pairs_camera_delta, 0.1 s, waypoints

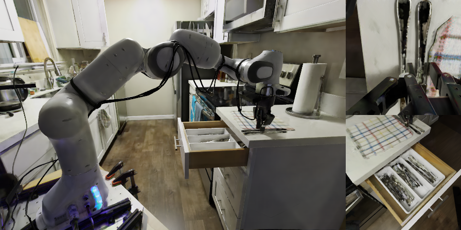R 420 61 807, 2 94 35, -6 -35 94, 27. Camera 367, -2 -94 -35

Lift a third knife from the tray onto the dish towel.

position x=-14 y=-31 z=-7 rotation rx=+0.1 ry=+0.3 rz=-0.1 grip=-12
